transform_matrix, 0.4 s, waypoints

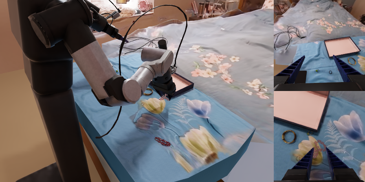R 428 -214 55, 40 15 -91, 34 -94 0, 44. L 448 216 230, 81 -12 -57, -14 -99 1, 103. Camera -190 -859 695, 47 68 -56, 83 -56 0
right matrix: 0.853 0.341 0.396 0.428 0.308 -0.940 0.146 -0.214 0.422 -0.003 -0.907 0.055; gripper: 0.044
left matrix: 0.561 -0.145 0.815 0.448 -0.078 -0.989 -0.122 0.216 0.824 0.005 -0.567 0.230; gripper: 0.103

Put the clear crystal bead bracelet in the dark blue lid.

right matrix: 0.849 0.345 0.401 0.510 0.311 -0.939 0.150 -0.139 0.428 -0.003 -0.904 0.071; gripper: 0.033
